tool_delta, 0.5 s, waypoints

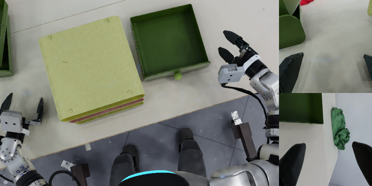R 232 725 263, -59 28 76, -2 -94 34, 62. L -333 800 114, 10 25 96, 98 14 -14, 82. Camera 824, 0 99 16, 100 0 0

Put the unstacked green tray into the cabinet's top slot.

R530510508496522437491
